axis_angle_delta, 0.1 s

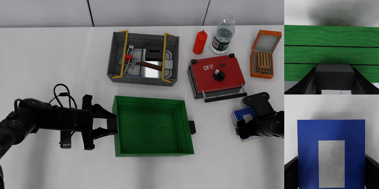R 335 -309 28, 36 10 -93, 27 -96 0, 68. L 295 105 141, 9 -81 -58, 99 11 0, 38. Camera 17 24 924, 43 0 -90, 0 -100 0

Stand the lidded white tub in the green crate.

right position: 0.0 0.0 0.0; rotation: 0.00 -0.14 -0.99 0.1; gripper: 6.1
left position: -0.8 2.4 -4.5; rotation: 0.88 0.26 -0.40 2.3; gripper: 3.2
